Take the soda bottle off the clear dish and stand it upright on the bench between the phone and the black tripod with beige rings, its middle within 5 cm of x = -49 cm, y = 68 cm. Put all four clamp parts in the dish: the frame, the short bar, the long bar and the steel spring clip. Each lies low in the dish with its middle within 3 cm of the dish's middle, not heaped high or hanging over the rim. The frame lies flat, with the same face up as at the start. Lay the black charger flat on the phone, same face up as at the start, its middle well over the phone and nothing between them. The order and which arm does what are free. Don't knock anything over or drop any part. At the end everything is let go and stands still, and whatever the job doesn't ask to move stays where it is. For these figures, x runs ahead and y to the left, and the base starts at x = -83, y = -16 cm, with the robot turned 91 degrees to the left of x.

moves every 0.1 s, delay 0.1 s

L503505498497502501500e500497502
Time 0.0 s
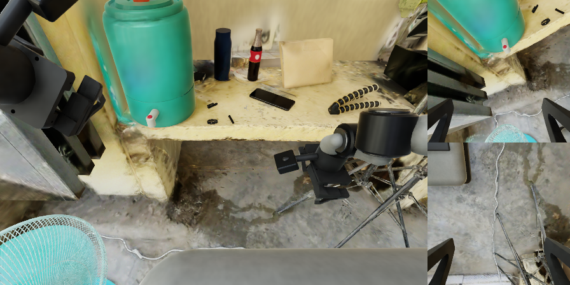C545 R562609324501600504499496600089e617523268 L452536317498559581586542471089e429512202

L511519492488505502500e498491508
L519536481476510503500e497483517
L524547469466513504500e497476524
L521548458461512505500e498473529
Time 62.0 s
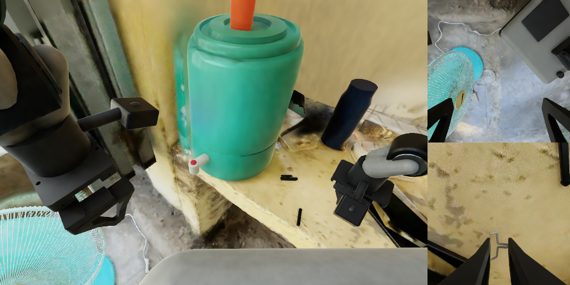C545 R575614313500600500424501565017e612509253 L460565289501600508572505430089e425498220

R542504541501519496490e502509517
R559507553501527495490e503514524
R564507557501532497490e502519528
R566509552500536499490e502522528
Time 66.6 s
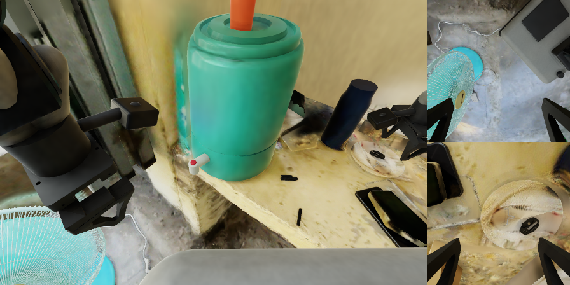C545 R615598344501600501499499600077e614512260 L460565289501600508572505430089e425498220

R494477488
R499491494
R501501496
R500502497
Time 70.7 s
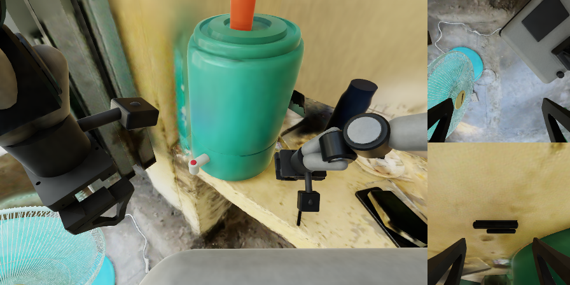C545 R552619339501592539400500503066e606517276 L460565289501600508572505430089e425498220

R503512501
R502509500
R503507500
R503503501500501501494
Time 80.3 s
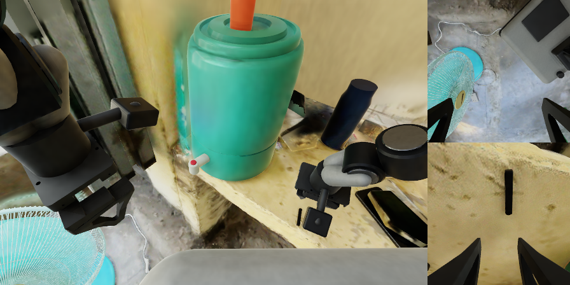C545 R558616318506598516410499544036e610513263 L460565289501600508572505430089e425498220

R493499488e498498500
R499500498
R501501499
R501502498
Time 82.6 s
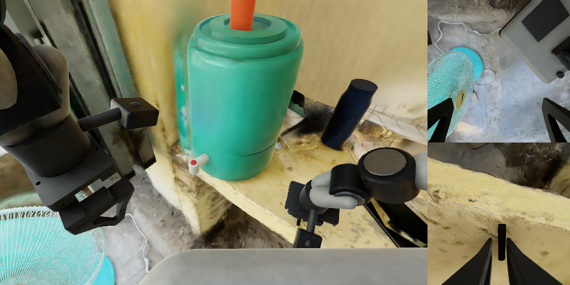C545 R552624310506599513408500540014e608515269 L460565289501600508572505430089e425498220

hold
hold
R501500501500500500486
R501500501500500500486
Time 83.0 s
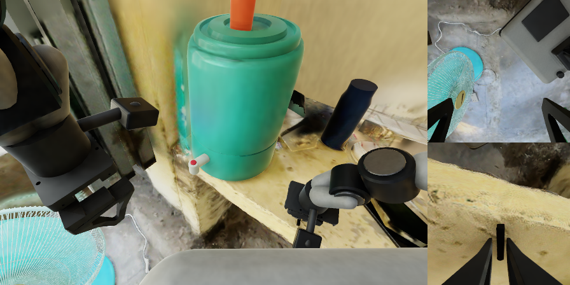C545 R552624310505599514408499540014e608515269 L460565289501600508572505430089e425498220

hold
R500500500500500500495
R500500500500500500495
R500500500500500500495
R500493500
R500486500
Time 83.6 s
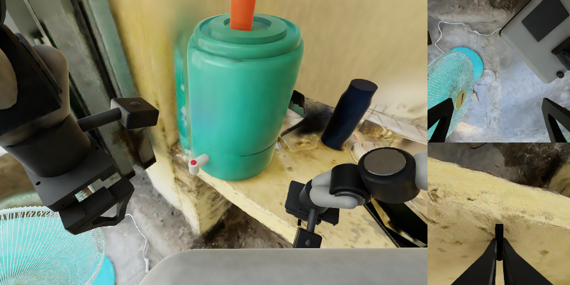C545 R552624310505599514408499540006e608514268 L460565289501600508572505430089e425498220

R499474500
R500466499
R500475502
R501490501
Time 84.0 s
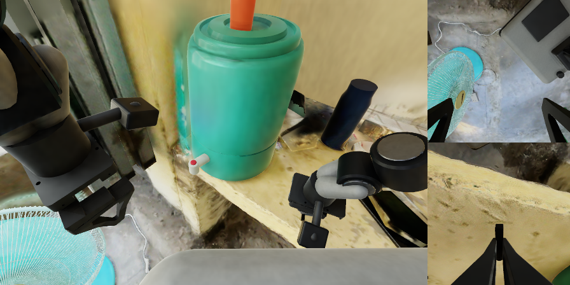C545 R552615311505599514408499540006e609510264 L460565289501600508572505430089e425498220

R499499498
R499500497
R498500498
R499500498
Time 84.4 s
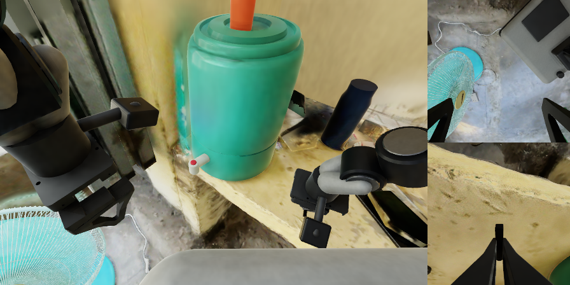C545 R553614311506599514408499540006e609509262 L460565289501600508572505430089e425498220

hold
hold
hold
hold
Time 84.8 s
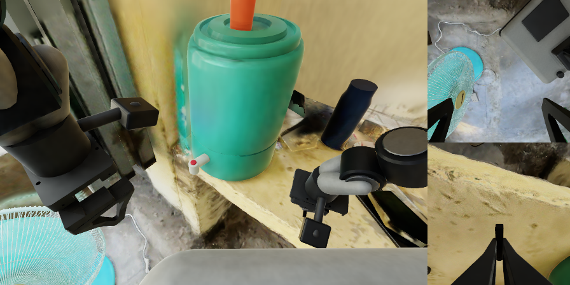C545 R552613311505599514408499540006e609509262 L460565289501600508572505430089e425498220

R511499507
R522499514
R532498524
R532498524
R530499524
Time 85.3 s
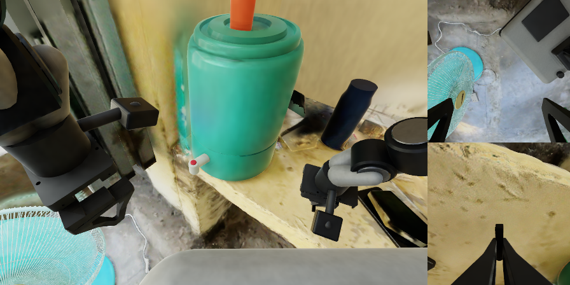C545 R560613315506599513408500539006e609509260 L460565289501600508572505430089e425498220

R531499524
R531500523
R530500522500502500495
R530500522
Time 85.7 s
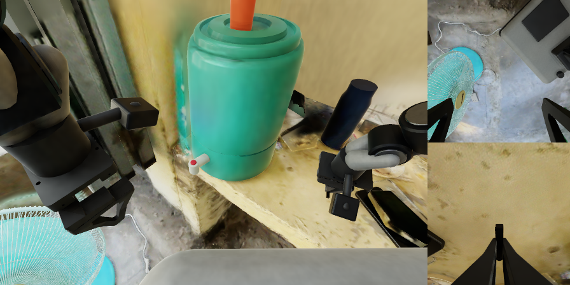C545 R572613324506599513408500539006e609509261 L460565289501600508572505430089e425498220

R530500522
R529501521
R530500522
R530500522
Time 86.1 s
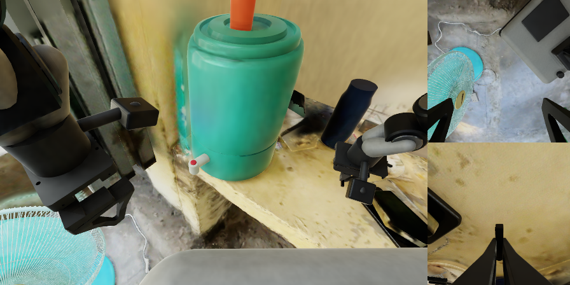C545 R584613332506599513409501541006e609510263 L460565289501600508572505430089e425498220

R530500522
R529500522
R529500522
R529500522501501500495
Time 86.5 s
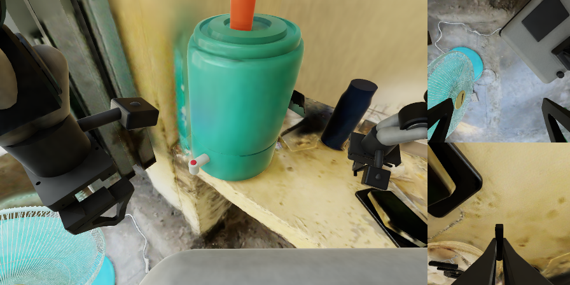C545 R596613340506599513409501541006e609512267 L460565289501600508572505430089e425498220

R529500521
R528501521
R526500522
R516501514
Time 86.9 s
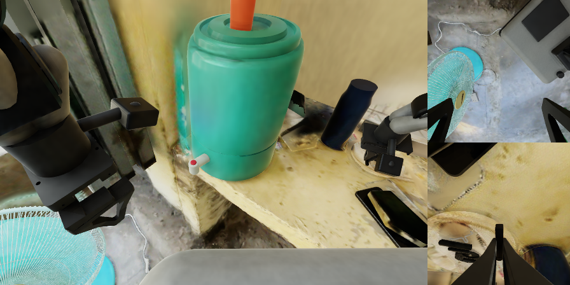C545 R608613348507599513409501541006e608515273 L460565289501600508572505430089e425498220

R512501512
R512501512
R515499514
R511501510
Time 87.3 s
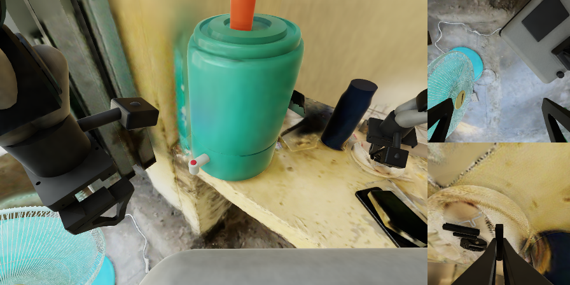C545 R614613353507599513409501541006e607518278 L460565289501600508572505430089e425498220

R507501506
R504503505
R504504505500501501495
R504505504
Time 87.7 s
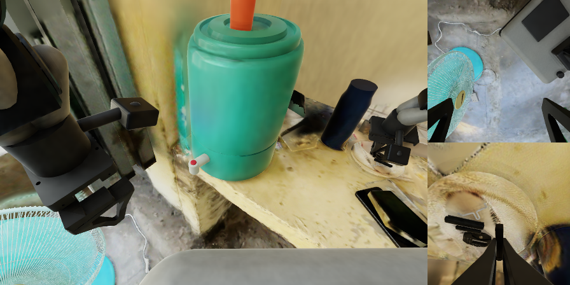C545 R616613355507599513409501541006e606520280 L460565289501600508572505430089e425498220

R503505504
R503505504
R503504504
R503504503
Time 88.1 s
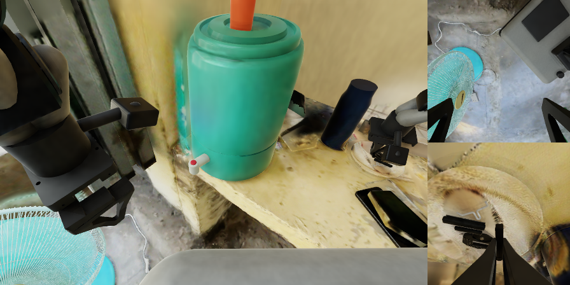C545 R617615356507599513409501542006e605522282 L460565289501600508572505430089e425498220

R502502503
R501500502
R501499502
R501499502
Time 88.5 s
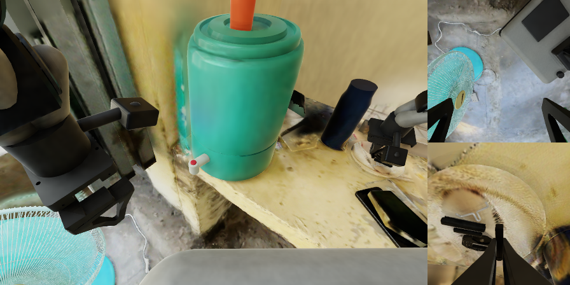C545 R618617357506599513409501542006e605523283 L460565289501600508572505430089e425498220

R501499502
R501499502
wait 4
R500504500
R499508499
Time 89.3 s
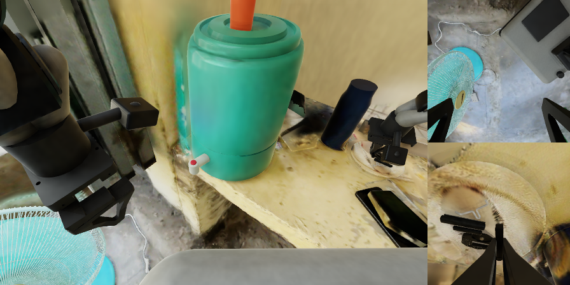C545 R618616357506599513409500542006e605524283 L460565289501600508572505430089e425498220

R499509499
R500508500
R500507501
R500507501
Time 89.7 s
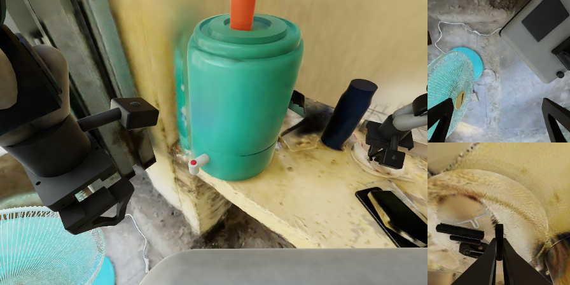C545 R618620357506599512409500542006e605525284 L460565289501600508572505430089e425498220

R500504502
R500503502
R501502502
R501501501
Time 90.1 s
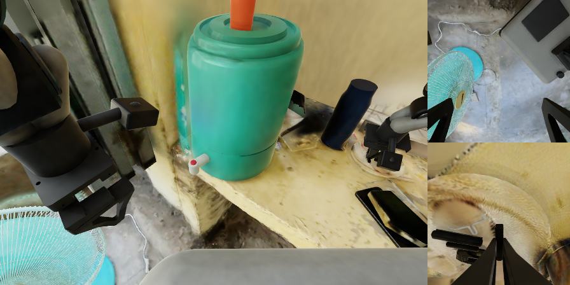C545 R617621357506599512409500541006e604526284 L460565289501600508572505430089e425498220

hold
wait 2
R501500501501501499514
R500500501501500499506
hold
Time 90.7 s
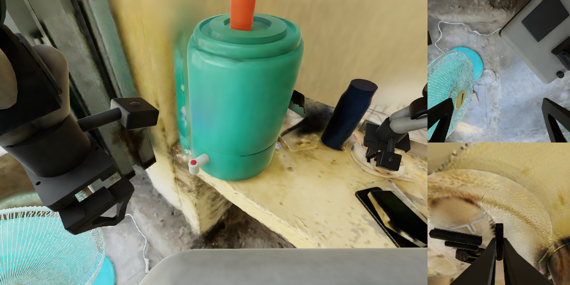C545 R617622358506599513409500542011e604526284 L460565289501600508572505430089e425498220

hold
hold
hold
hold
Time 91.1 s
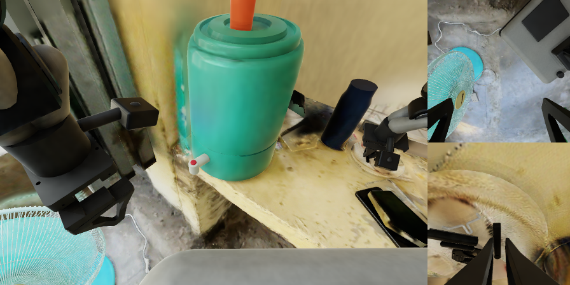C545 R617622358506599514409500542012e604526284 L460565289501600508572505430089e425498220

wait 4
R501492500
R501485499
R501479501
R500477501
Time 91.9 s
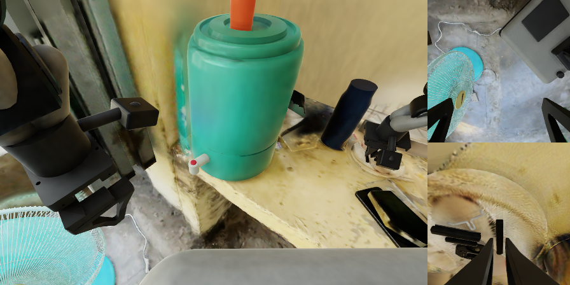C545 R617619357507599514409500542012e605524283 L460565289501600508572505430089e425498220

R499470500500500501538
R499462500500500501538
R500460502501500500525
R500464502501500500505
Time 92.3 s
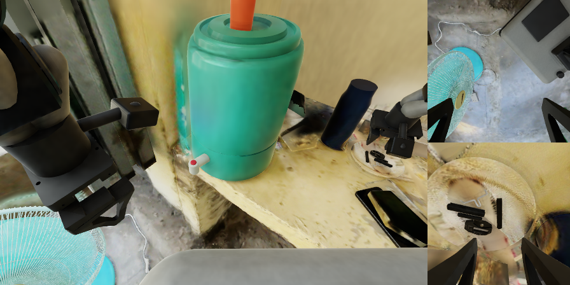C545 R617610357506599513409500542044e605520281 L460565289501600508572505430089e425498220

R498480500
R499493499
hold
R499501498
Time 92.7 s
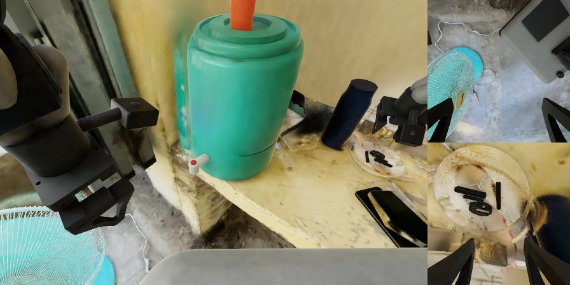C545 R617600358507599515409500542049e605515279 L460565289501600508572505430089e425498220

hold
hold
hold
hold
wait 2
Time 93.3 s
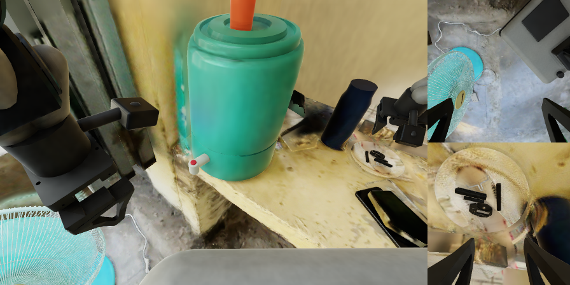C545 R617600358507599514409500542049e605515279 L460565289501600508572505430089e425498220

hold
hold
hold
hold
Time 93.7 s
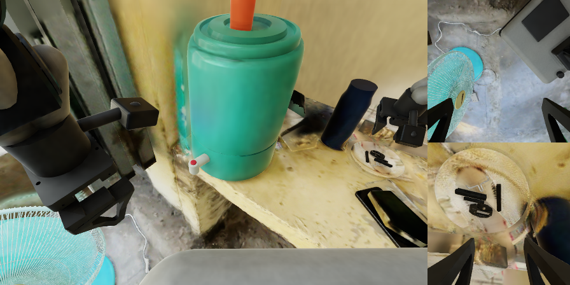C545 R617600358507599514409500542049e605515279 L460565289501600508572505430089e425498220

hold
hold
hold
hold
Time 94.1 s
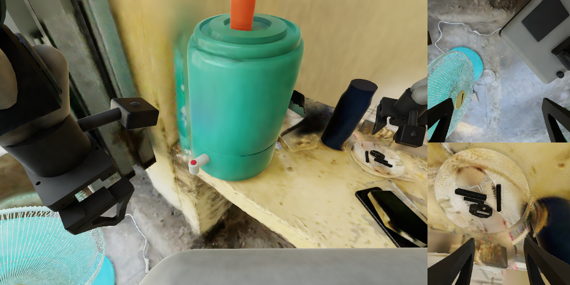C545 R617600358507599514409500542049e605515279 L460565289501600508572505430089e425498220

hold
hold
hold
hold
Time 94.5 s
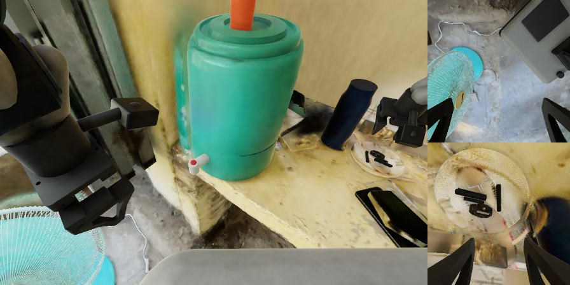C545 R617600358507599514409500542049e605515279 L460565289501600508572505430089e425498220

done
